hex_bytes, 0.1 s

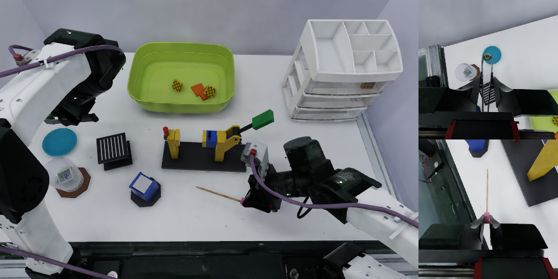R 111 606 170, -76 65 10, 39 32 86, 13. L -339 517 353, -79 60 7, 18 13 97, 33. Camera 704, 2 87 49, 100 -3 0

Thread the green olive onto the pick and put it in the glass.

84D7ED83F8357F8821FFF80F7EB7BE7C881683FFFF
